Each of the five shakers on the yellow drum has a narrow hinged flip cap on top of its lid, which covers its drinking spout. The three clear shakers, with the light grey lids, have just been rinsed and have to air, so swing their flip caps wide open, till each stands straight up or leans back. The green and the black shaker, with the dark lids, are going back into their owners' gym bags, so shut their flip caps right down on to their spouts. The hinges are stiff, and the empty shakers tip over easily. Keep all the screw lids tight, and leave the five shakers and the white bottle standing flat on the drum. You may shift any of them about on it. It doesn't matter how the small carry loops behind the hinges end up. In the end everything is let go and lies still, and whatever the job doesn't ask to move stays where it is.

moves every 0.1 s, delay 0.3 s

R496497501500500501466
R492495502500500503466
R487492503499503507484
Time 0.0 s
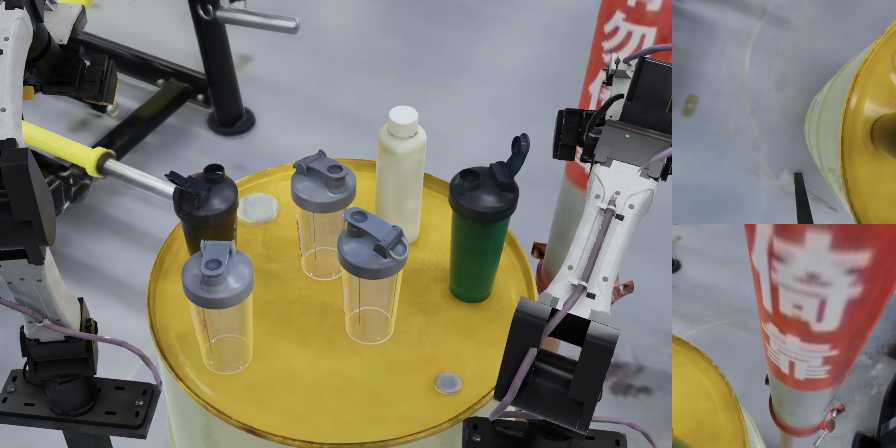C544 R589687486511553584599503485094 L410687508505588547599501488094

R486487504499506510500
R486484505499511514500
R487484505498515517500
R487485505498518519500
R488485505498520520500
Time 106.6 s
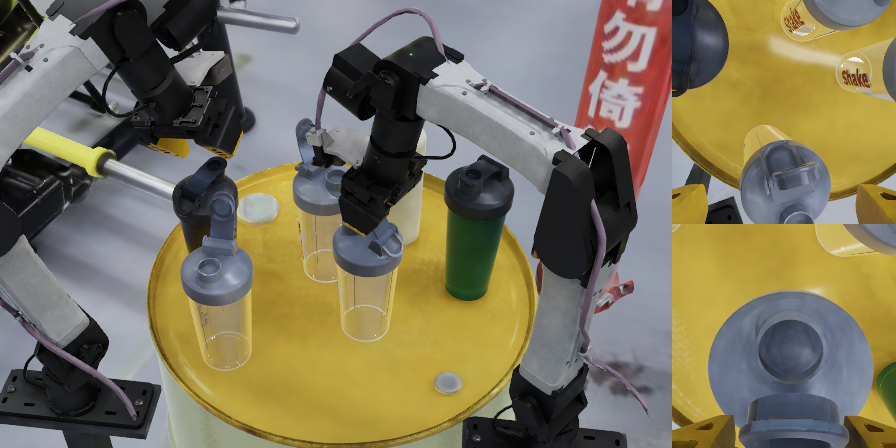C544 R511711471482598509557503582037 L460688478532593520590477463059

R501512500503500504494
R504512497504500507504
R507513494504500508500
R508514494505500510500
R509515493505500511500
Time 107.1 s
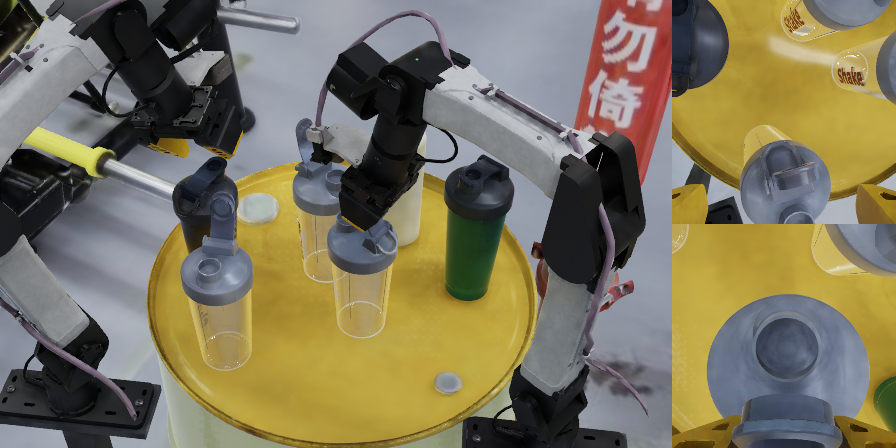C544 R510710472476596514557502582032 L460688478532593520590477463059

R509516492505499511500
R508516493505499511500
R508516493505499511500
R508517493505499511500
R508517493505498511500
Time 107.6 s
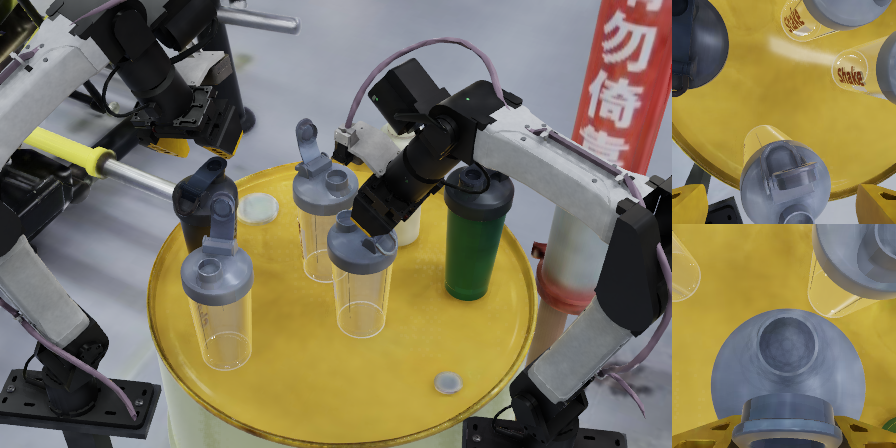C544 R511709472455585529557502582032 L460688478532593520590477463059

R507518493505498511500
R507518493505498511500
R506518493506498512500
R506519493506498512500
R505519492505498512500
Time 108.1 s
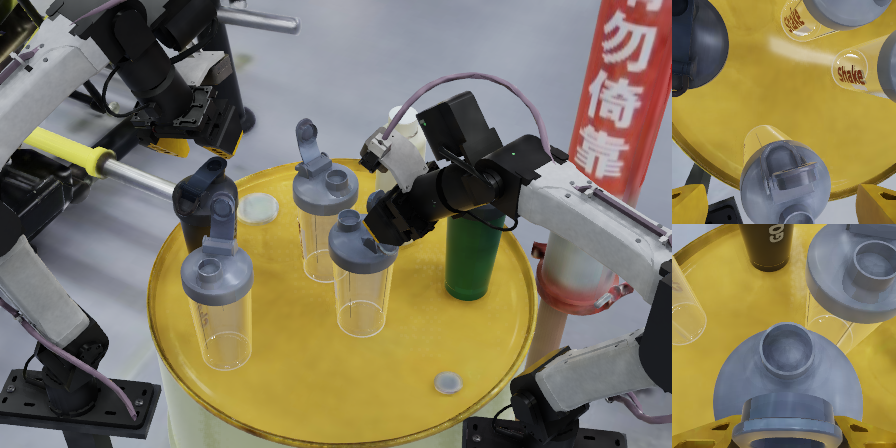C544 R512708471437566541557502582032 L460688478532593520590477463059

R505519492504498512500
R504519493504498513500
R504520494504498514500
R502518493503498515500
R501515492501497513500
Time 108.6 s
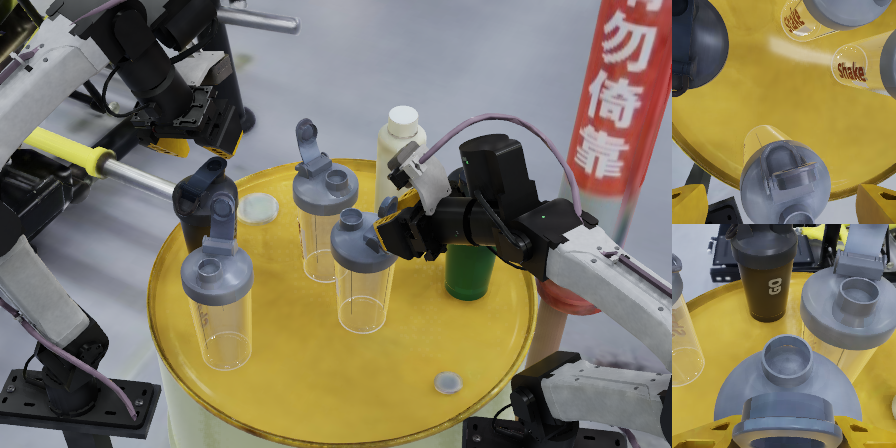C544 R514707470425542551556499583032 L460688478532593520590477463059

R501512492500497512500
R499512494497497507500
R498512495495497504500
R498511497495498502500
R498511498495498501500
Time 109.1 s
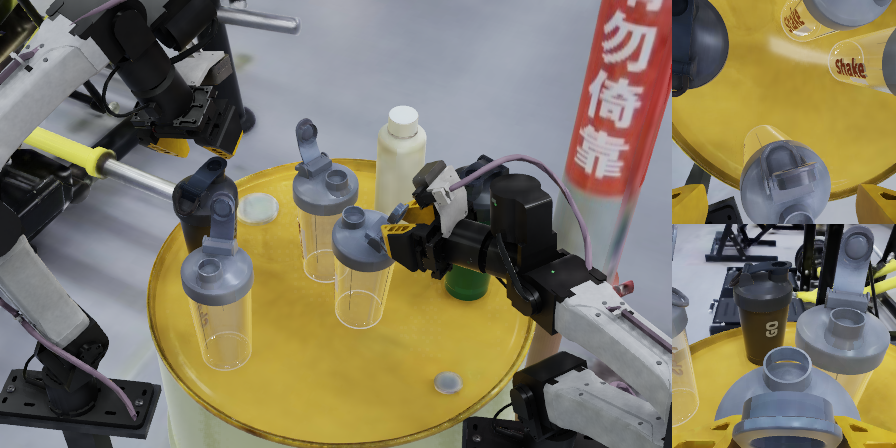C544 R516707469419519555556498583032 L460688478532593520590477463059

R499511499495499500500
R499511499496499500500
R499510499496499500500
R499510499496499499500
R499510499496499499500
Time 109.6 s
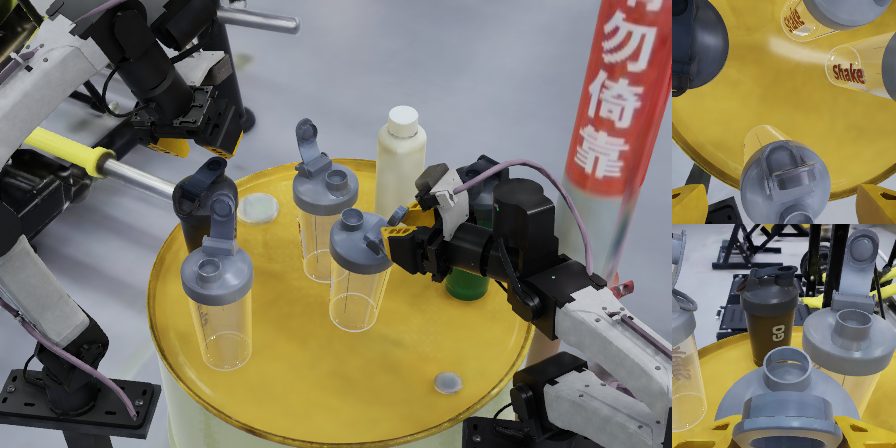C544 R516707468417517554555500584032 L460688478532593520590477463059

R499509499496499499500
R499509499496499499500
R499509499496500499500
R499509499497500499500
R500508500497500499500
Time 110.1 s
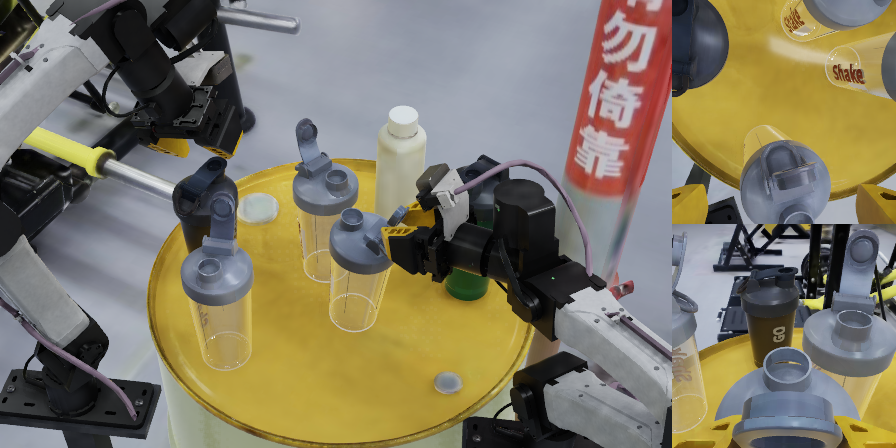C544 R516707468417516554554501584032 L460688478532593520590477463059

R500508500497500499500
R500508500497500499500
R500508500
R500508500
R500507500
R500506500
R500506500
R500506500
R500506500
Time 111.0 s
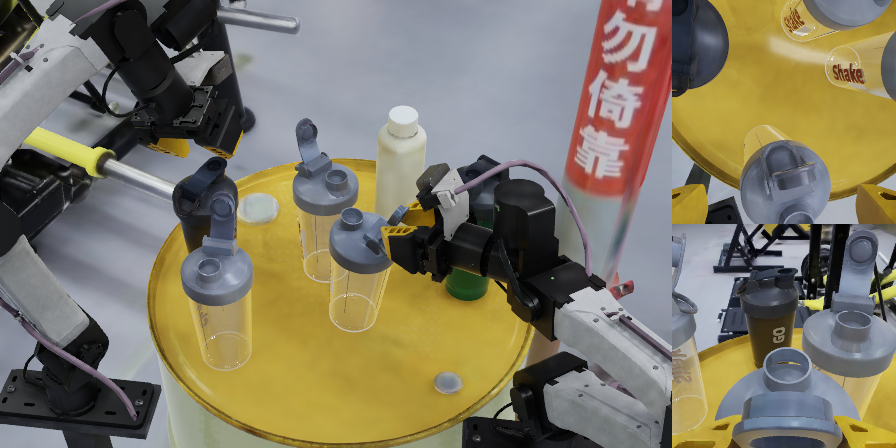C544 R516707469417516554555501584032 L460688478532593520590477463059

R500506499
R500506499
R500506500
R500506500
R500506499
R500503500
R500500501500500500500
R500500501500500500528
R500500501500500500528
R503483502504501501516
R506453503513502504500
R511438500516502505500
R515422497519502506500
R511427497520501506500
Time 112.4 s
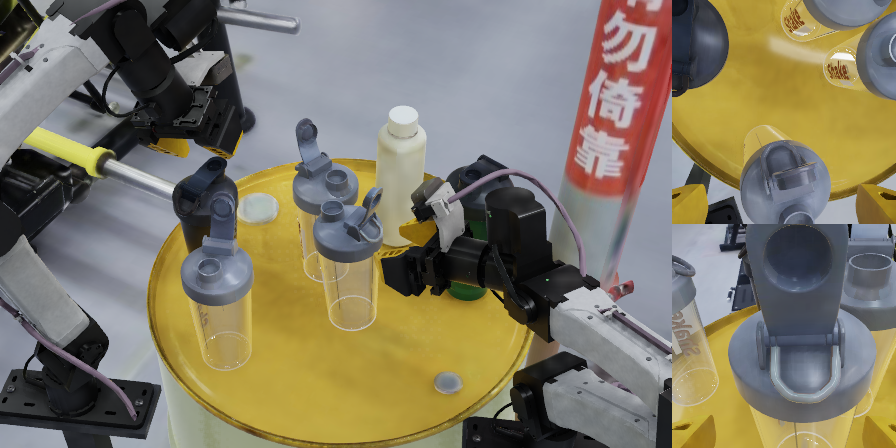C544 R516717468417526550554510584059 L460688478532593520590477463059

R511426495518500504500
R513426492514500501500
R510430494516500502500
R500430499519499502500
R493439503516500501500
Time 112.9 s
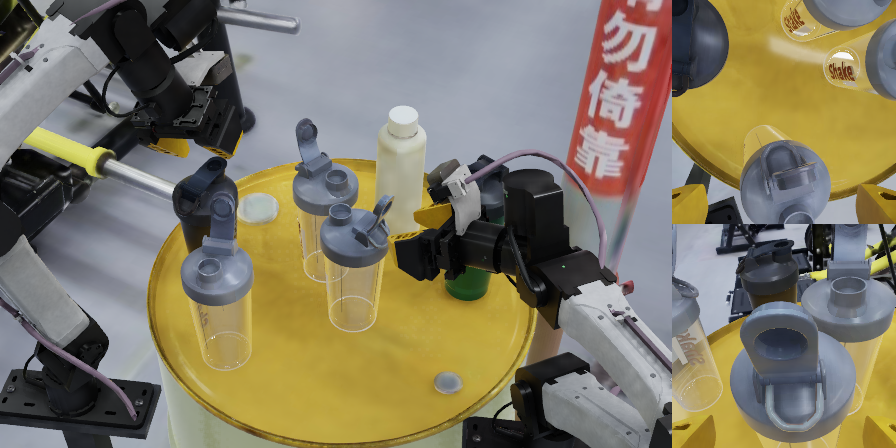C544 R521707467419527552556514581059 L460688478532593520590477463059

R496439506513503500500
R502440507513506499500
R506447506514507500500
R506454504515505502500
R506460501515504502500
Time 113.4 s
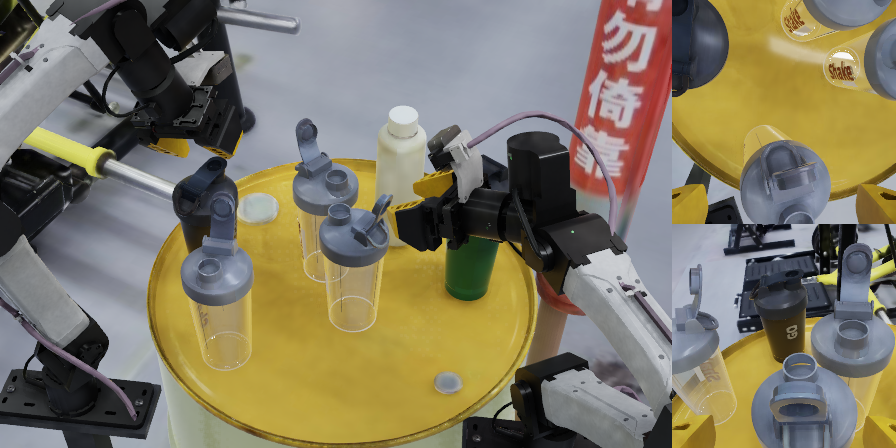C544 R519695467418527550554514583059 L460688478532593520590477463059

R505461500514503502500
R505462501515503502500
R505461501515503502500
R504466500514502502500
R504475498511502501500
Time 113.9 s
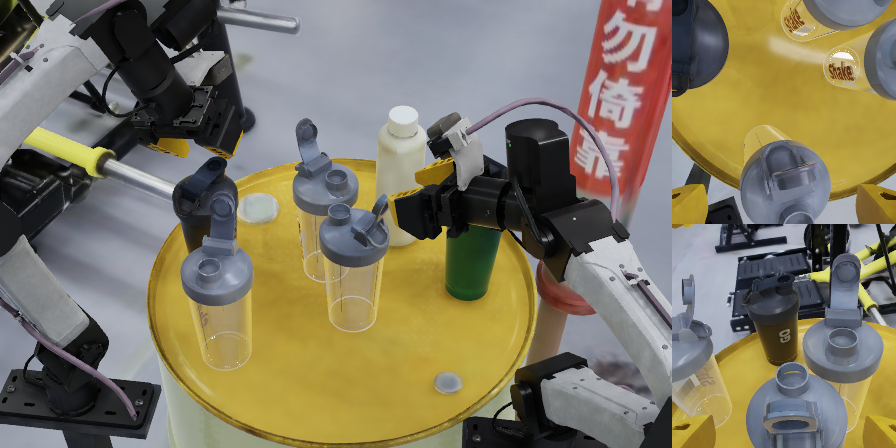C544 R519692468419528552557513581059 L460688478532593520590477463059

R502486498507501500500
R501494499503500500500
R500497500
hold
hold
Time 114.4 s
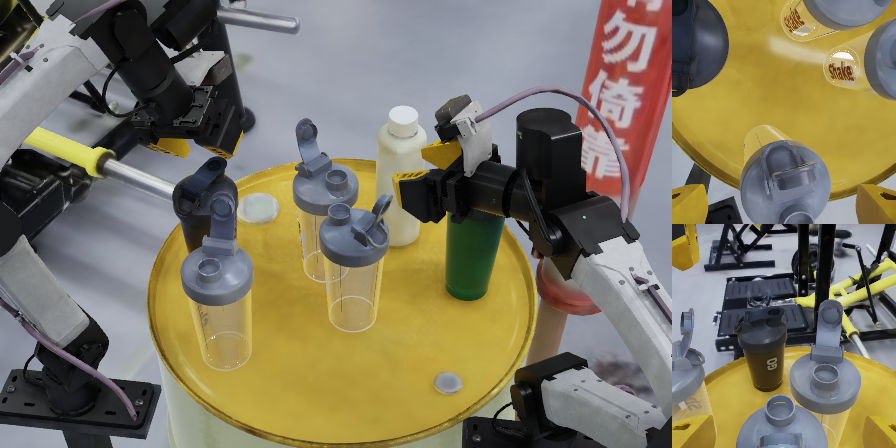C544 R521683468420521557559505581059 L460688478532593520590477463059

hold
hold
hold
hold
hold
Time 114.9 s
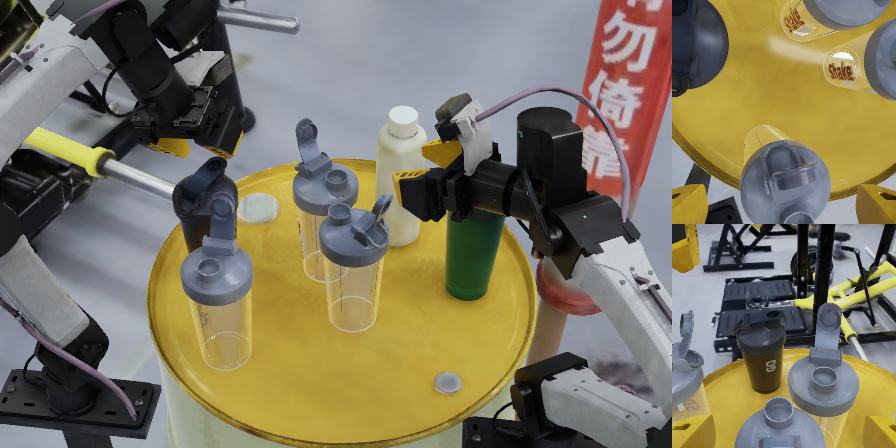C544 R521683468420520557559504581059 L460688478532593520590477463059

hold
hold
hold
hold
hold
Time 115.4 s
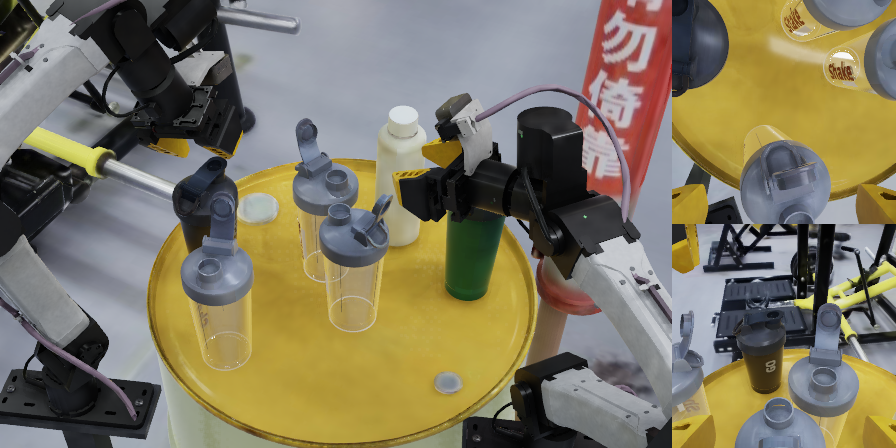C544 R521683468420520557559504581059 L460688478532593520590477463059

hold
hold
hold
hold
hold
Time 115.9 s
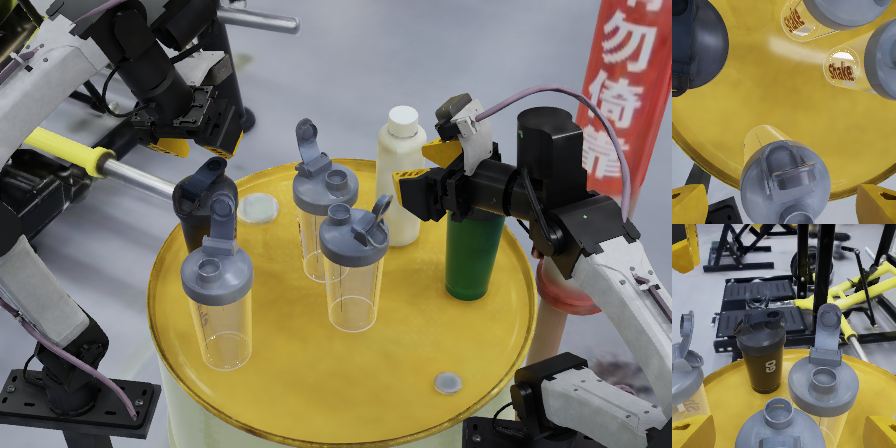C544 R521682468420520557559504581059 L460688478532593520590477463059

done
